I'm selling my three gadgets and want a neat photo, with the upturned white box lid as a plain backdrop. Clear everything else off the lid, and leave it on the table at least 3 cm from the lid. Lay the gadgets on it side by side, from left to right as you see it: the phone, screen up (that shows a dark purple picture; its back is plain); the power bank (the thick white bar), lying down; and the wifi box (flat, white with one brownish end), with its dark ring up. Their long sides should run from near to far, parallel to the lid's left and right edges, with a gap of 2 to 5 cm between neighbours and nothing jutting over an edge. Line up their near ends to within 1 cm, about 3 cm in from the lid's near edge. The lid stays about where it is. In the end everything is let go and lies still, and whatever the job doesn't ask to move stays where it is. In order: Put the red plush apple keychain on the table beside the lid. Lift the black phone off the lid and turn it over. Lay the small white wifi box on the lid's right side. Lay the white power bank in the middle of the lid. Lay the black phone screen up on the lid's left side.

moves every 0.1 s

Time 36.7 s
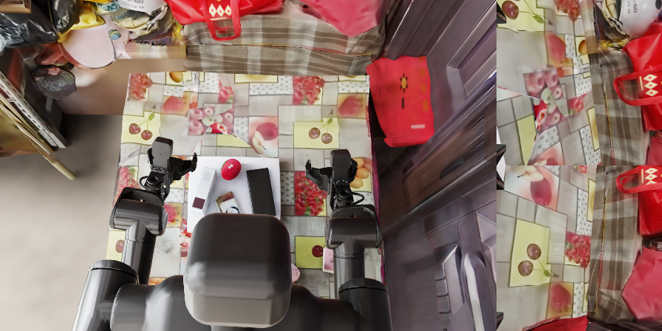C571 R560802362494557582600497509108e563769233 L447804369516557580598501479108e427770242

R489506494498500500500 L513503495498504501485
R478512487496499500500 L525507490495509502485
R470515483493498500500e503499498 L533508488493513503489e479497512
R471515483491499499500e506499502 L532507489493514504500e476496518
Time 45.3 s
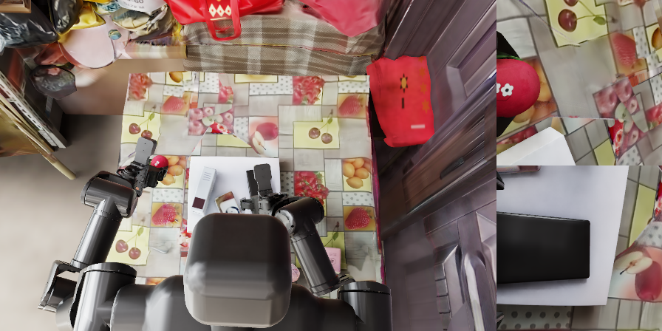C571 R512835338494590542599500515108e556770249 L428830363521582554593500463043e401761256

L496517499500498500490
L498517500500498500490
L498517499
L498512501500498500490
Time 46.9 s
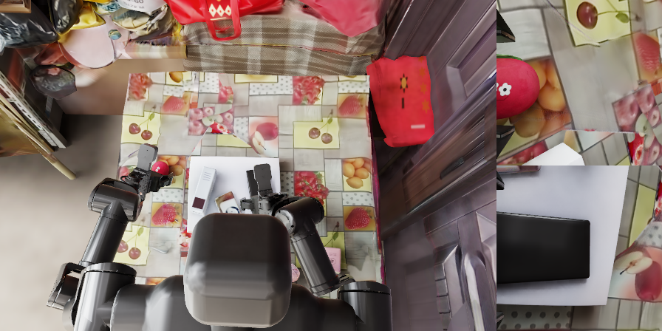C571 R512835338494590542599500515108e556770249 L426843362519582554594500467082e405763257

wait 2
R499503501
R499505502
R499504502499500500460
R500501501499500500460e512498509
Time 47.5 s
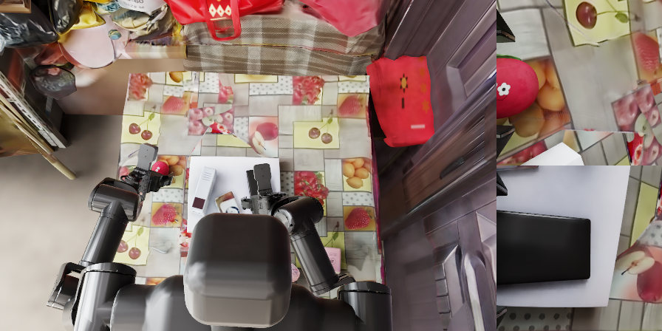C571 R512837339494591542599500515091e557770250 L426843362519582554594500467082e405763257

R499499500500500500460e512498508
R502501501500499499460
R500501500500500500460
R500501500500500500460
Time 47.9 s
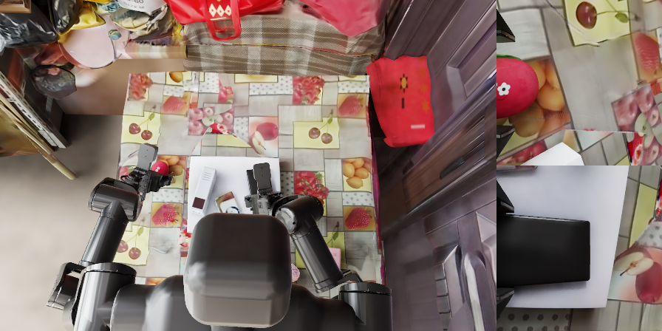C571 R512836339494591542599500515075e559769252 L426843362519582554594500467082e405763257

R500501499500500500460
hold
R501488499500500502490 L499487498
R502475499501500504490 L498474495
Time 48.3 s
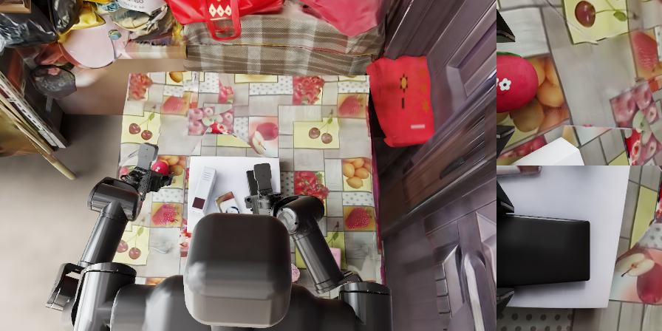C571 R512834338492591542599502516075e561769251 L427839362519582553594499467082e404763256

R506468500503500510490 L497468493501497500500
R511469497504499516490e540494486 L501469490501495500500
R520474494505499517490e551489481 L510472487500493500510
R525477493505499516490 L516475485500491500510
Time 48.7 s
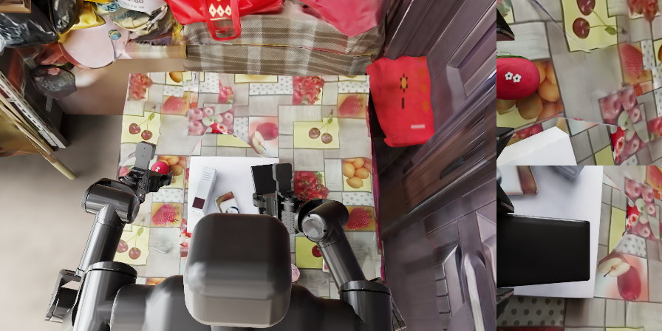C571 R516822337471584546596523518075e575766244 L429827357514582555597500475088e406764250

R525481490505499516490 L523480484500491499507
R528484490505499516490 L525484484500491499500
R530488487504499516490 L527488484499490499500
R531489487504499516490 L528491484499490499500
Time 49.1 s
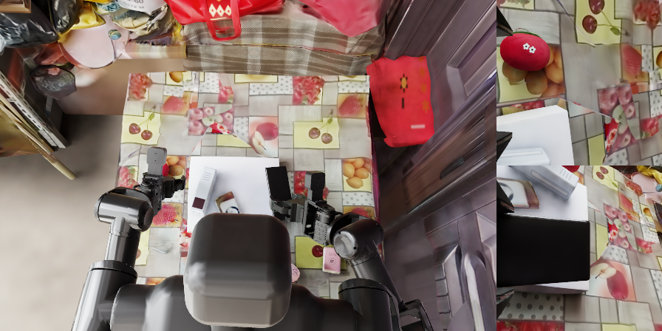C571 R525816333452572551588543522075e589760233 L438821351507583556599500487092e418768245

R530492487504499516490 L530494484500491499500
R531494487503499516490 L530496483500491500500e527503486
R532497486503499516490 L532499482499491500500e525501486
R533496487504499516490 L531499484499491500500
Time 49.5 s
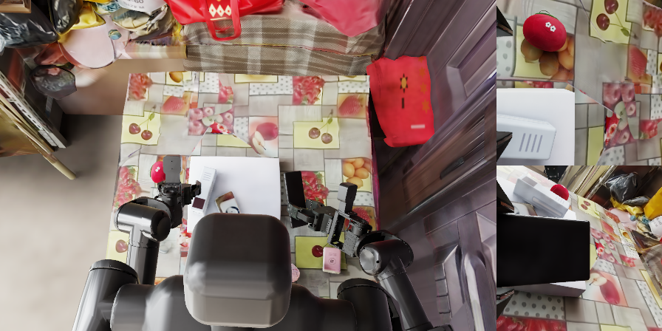C571 R537811327432551553571564529075e598750223 L450819344498583556600501503092e432770238

R531498487503500513490 L534500483499491498500
R529499489502500510490 L533501484499491498500e509498489
R516499494501500505490 L531504483499492500500
R507500500 L531505483499492501500
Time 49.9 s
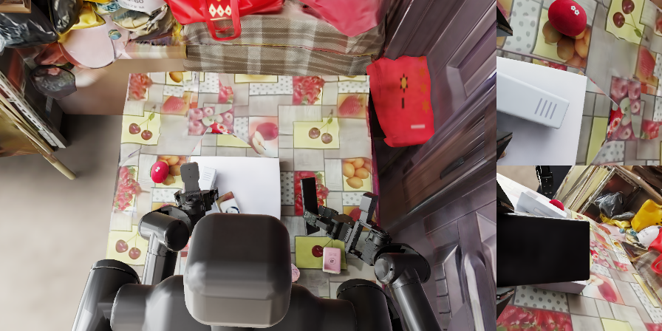C571 R546811323427542554563571531075e601747219 L463819338490583555599500517092e439769234

R500498502 L535506482498492499500e501499495
R500497502 L534507483498492499500e500499498
R500497502 L531509484499492500500
R500497502 L532510485499492500500
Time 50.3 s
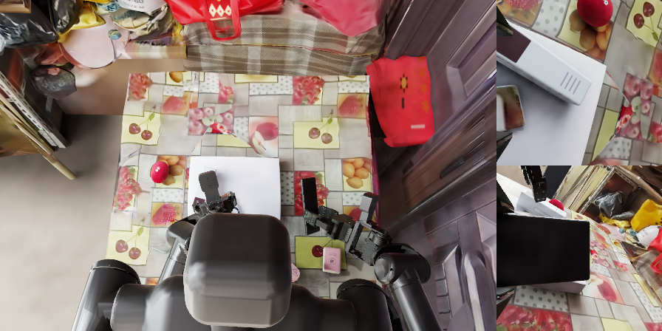C571 R546811323427541554563571530075e601747219 L475821332483584552595500531092e441769233

R500498501 L521507489498496499500e496501505
R499498501 L517509493499497499500e497502507
L513511496500494501500
L518512492499495500500
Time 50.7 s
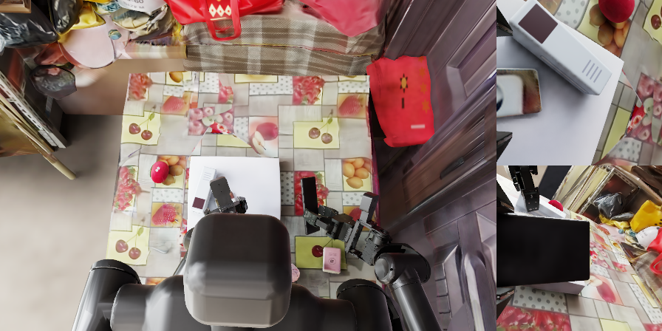C571 R546811323427541555563571531075e601747219 L482825329480585550593499538092e442769234

L512508495e497502508
L505509498e492502511
L501510501500499501500
L502509500
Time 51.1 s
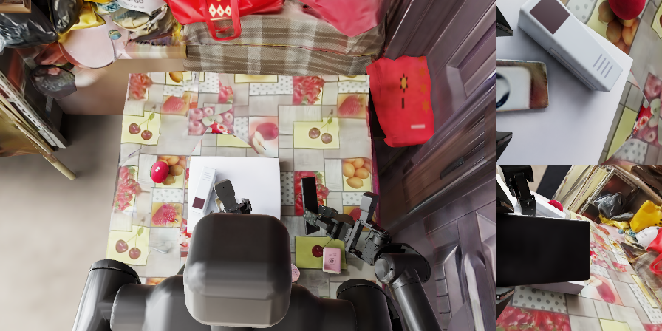C571 R546811323427541555563571531075e601747219 L484828328479585549592500540092e441770237

L503508500e491502512
L502508500500499500500e487502515
L500507501
L502507500500499501500
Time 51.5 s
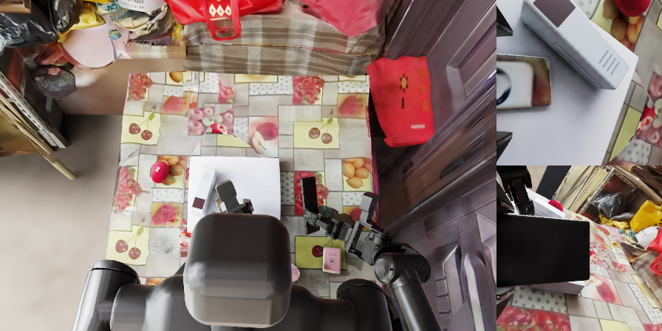C571 R546811323427541555563571531075e601747219 L485831329478585549591500541092e438770241

L500506500
L501502500e493501509
Le491501508
hold
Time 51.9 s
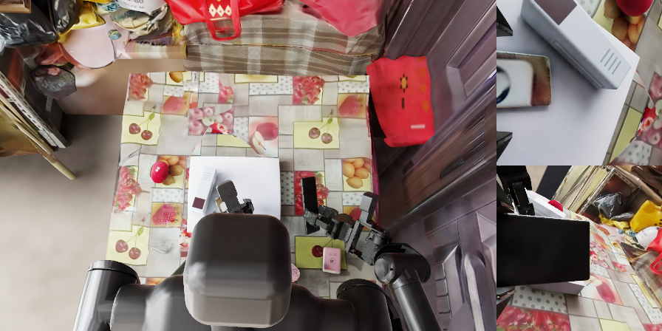C571 R546811323427541555563571531075e601747219 L486832329478585549591500541092e437771243

L499501498
L499502498
L499502499
hold
hold
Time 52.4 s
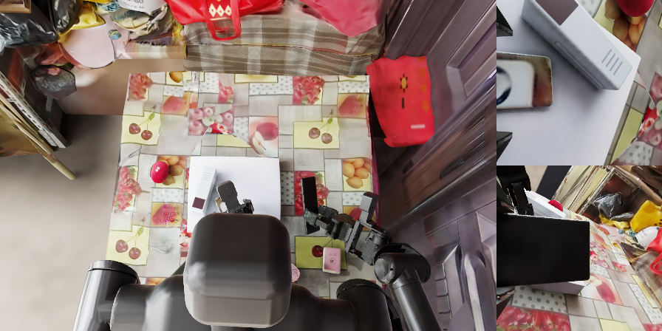C571 R546811323427541555563571531075e601747219 L486832329478585549591500542092e437771243

hold
L499502501
L498505502
L497506503500501500500
L497506504e489500511
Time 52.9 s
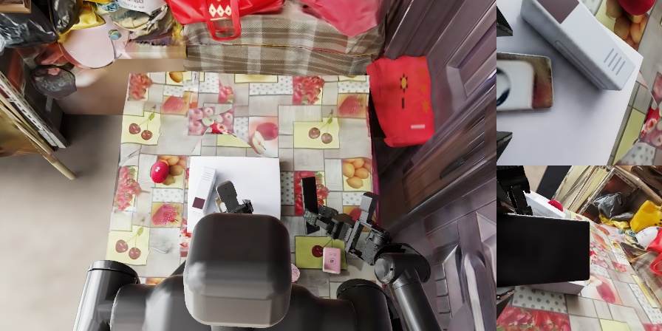C571 R546811323427541555563571531075e601747219 L485834329478585548591500541092e436771244

L496506505500501500500e488500513
L498503504
L501501501500501500460
L501501501500501499460
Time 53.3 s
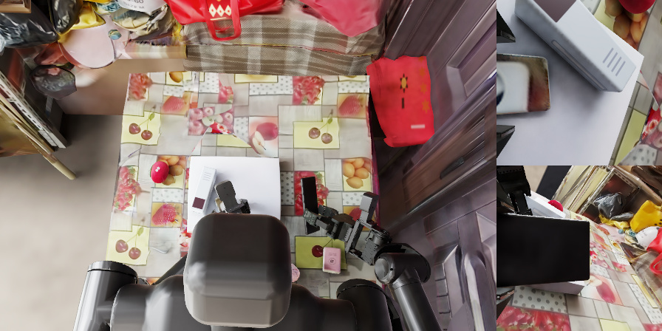C571 R546811323427541555563571531075e601747219 L484835330479585549592500540072e433771247

L501500501500500500460e495500506
L500500501500500500460e496500505
L500500501500501500460
L500500500500500500460
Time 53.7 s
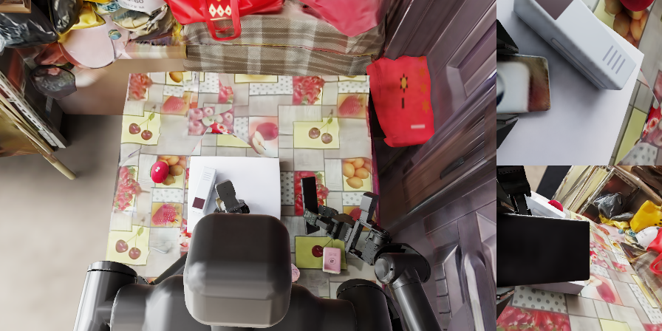C571 R546811323427541555563571531075e601747219 L484835330479585549592500540063e433771248

hold
hold
hold
hold
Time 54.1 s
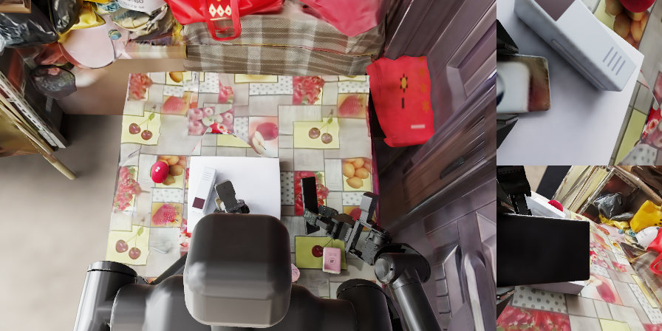C571 R546811323427541555563571531075e601747219 L484835330479585548592500540063e432771248

L503487500500502500490
L505474501500505500490
L516472505501508499490
L524477505501510499490
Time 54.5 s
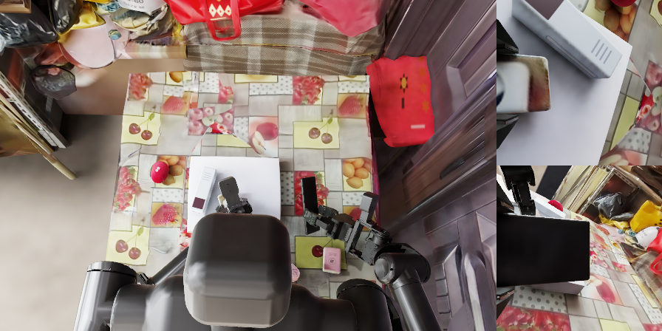C571 R546811323427541555563571531075e601747219 L488828330483585549595501532063e431771250

L532485504501512500490
L535490506501512500490
L536496505501511499490
L534499505501511499490
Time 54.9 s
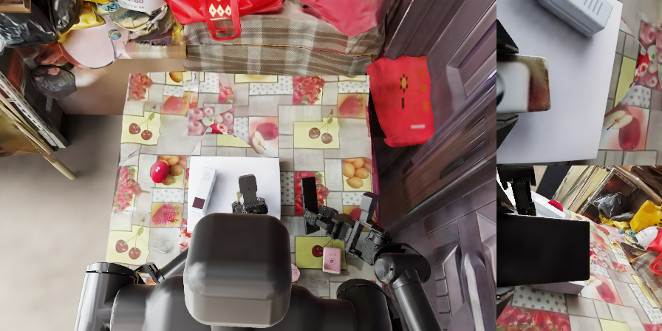C571 R546811323427541555563571531075e601747219 L502825331491585552599500516063e435771255

L522500503500507500490
L517503503500505500490
L517507503500506500490e502498516
L517507502500507500490e501498517
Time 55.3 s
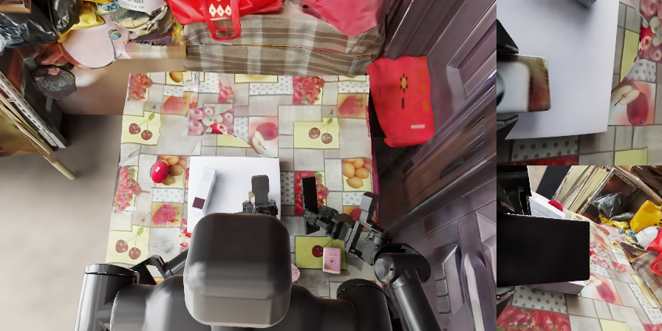C571 R546811323427541555563571531075e601747219 L509827332496585552600500508063e438770260

L512505504501505500490
L507506502501503500490
L505506501
L504506501500502500490
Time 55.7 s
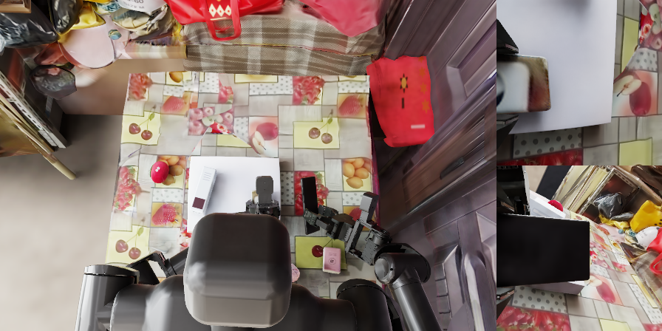C571 R546811323427541555563571531075e601747219 L511830332498585553600500504063e439770262

L504506501e497498510
L504506501e496498511
L501506502501502500490
L501503501
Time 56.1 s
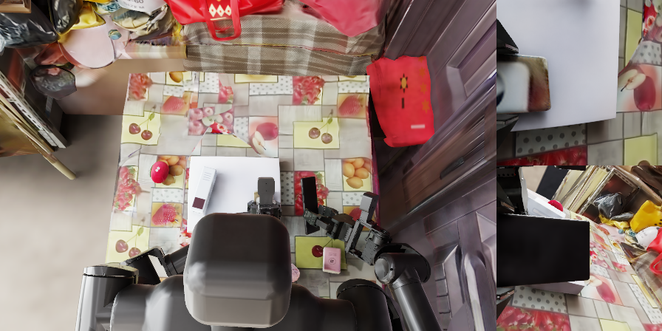C571 R546811323427541555563571531075e601747219 L512833332499585553600500501063e438770265

hold
hold
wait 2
L501503500
L501506500
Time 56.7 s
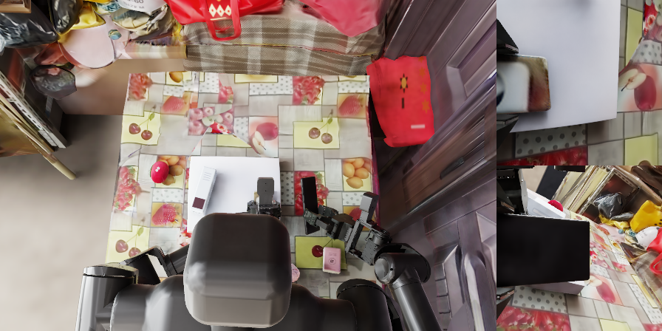C571 R546811323427541555563571531075e601747219 L513833333500585553600500501063e438769265

L500507499
L501503499500500500514
L501501499500500500511e498498507
L501500500500500500509e498498507
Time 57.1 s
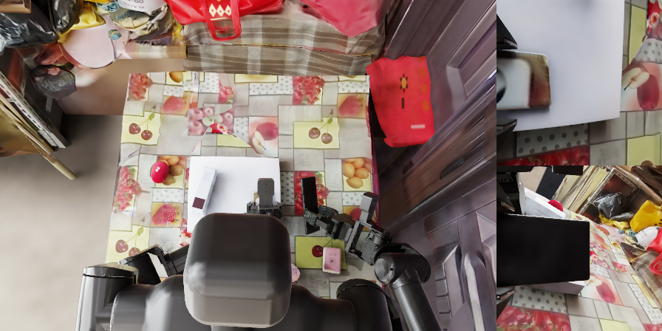C571 R546811323427541555563571531075e601747219 L513835332500585553600499501071e438769266

L498501501
hold
L499501499
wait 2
L499488496
L499476492
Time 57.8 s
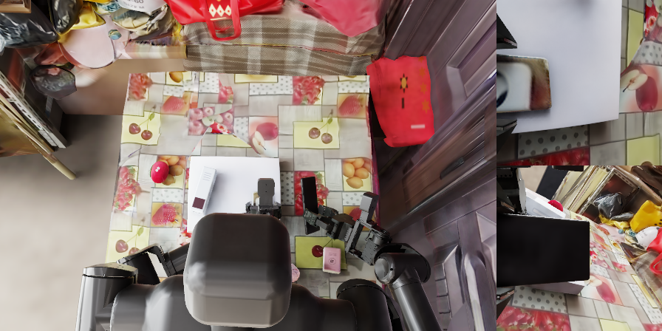C571 R546811323427541555563571531075e601747219 L512832331499585553600500501072e436769267

L490472495500502499500
L480475498500503499500
L471481503501503500500
L471485504501504500500
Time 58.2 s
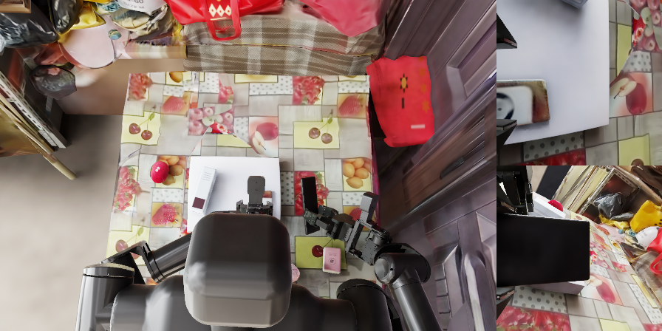C571 R546811323427541555563571531075e601747219 L504823330502585552600500496072e425768267

L468488505501505500500
L468489506501505500500
L467491506501504500500
L468492507501504499500e471490495
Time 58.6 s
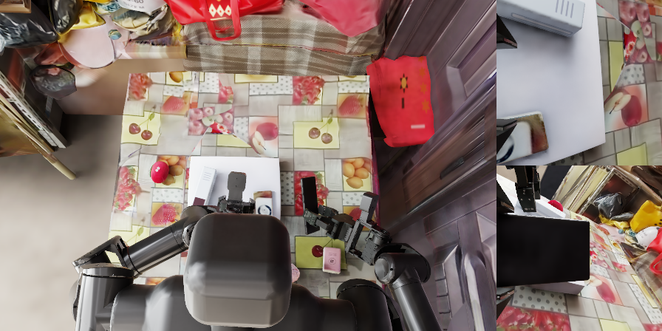C571 R546811323427541555563571531075e601747219 L491820332506585553599500489072e412764267

L467493507500504500500e472489494
L466494506500504500500
L466495508501504500500
L467497507500504500500
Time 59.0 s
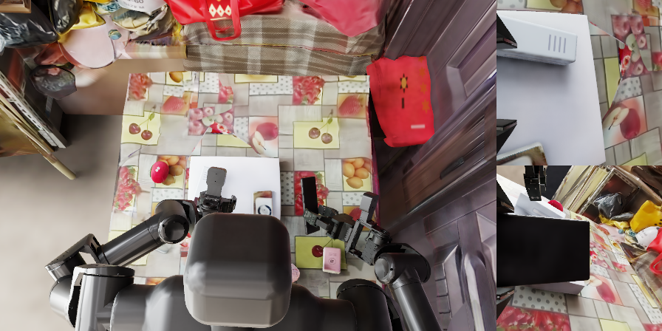C571 R546811323427541555563571531075e601747219 L477818335510585552598500482072e400758266

L480498505
L483500506501502501500
L484502505500503500500
L481502507501502500500
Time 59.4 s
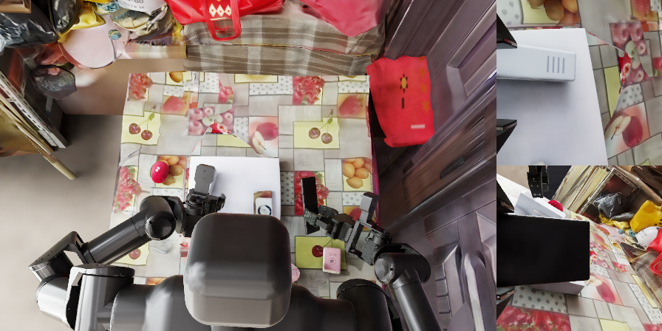C571 R546811323427541555563571531075e601747219 L470819337511585551598500478072e394754266

L487500506
L491503505500501500500
L494505505
L494505506
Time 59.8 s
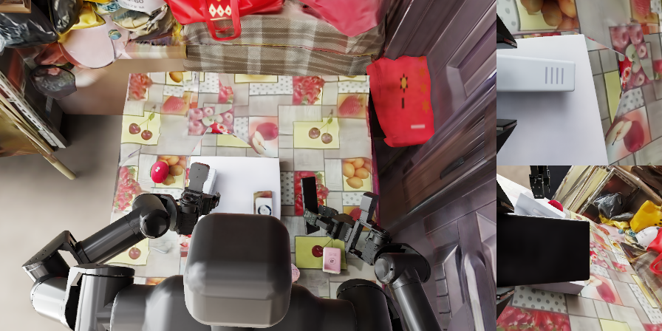C571 R546811323427541555563571531075e601747219 L467821338512585551597500477072e391752266

L495504506
L496504506
L496504506501501500500
L496504505
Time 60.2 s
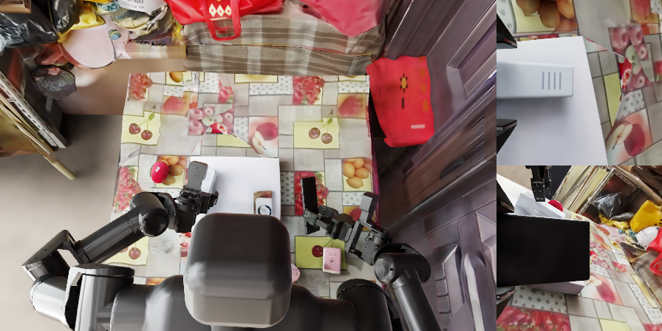C571 R546811323427541555563571531075e601747219 L465823340513585551597500476072e391752267

L497502503
hold
hold
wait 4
L500503501
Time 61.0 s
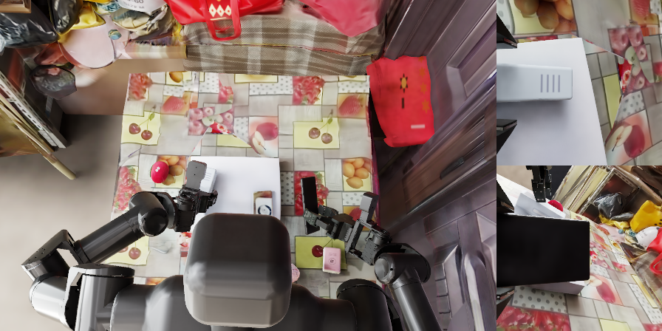C571 R546811323427541555563571531075e601747219 L465823340513585552597500476072e391752267

L501506503
L502507503
L503506503
L502506503
